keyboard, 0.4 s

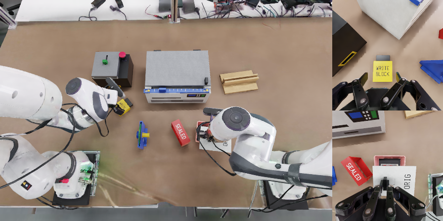R 186 790 131, 2 100 1, 99 -1 -13, 12. L -286 879 328, 18 97 15, 65 0 -76, 85. Camera 938, -2 95 32, 100 2 0

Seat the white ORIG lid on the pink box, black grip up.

R> x12
